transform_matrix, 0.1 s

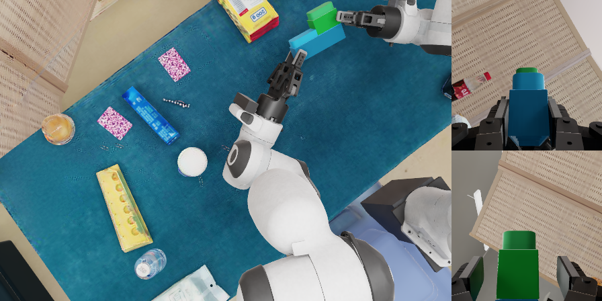R 555 -247 269, 53 79 31, 50 1 -87, 58. L 529 -123 255, 47 -84 28, -49 1 87, 29. Camera 362 183 1224, 8 -5 -100, -57 -82 -1
right matrix: 0.687 0.498 0.528 0.555 -0.613 0.008 0.790 -0.247 0.390 -0.867 0.311 0.269; gripper: 0.058
left matrix: 0.731 -0.495 0.469 0.529 0.545 0.011 -0.838 -0.123 0.409 0.869 0.278 0.255; gripper: 0.029

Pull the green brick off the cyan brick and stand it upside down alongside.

right matrix: 0.674 0.491 0.552 0.563 -0.631 -0.005 0.776 -0.241 0.384 -0.871 0.306 0.274
left gripper: 0.000
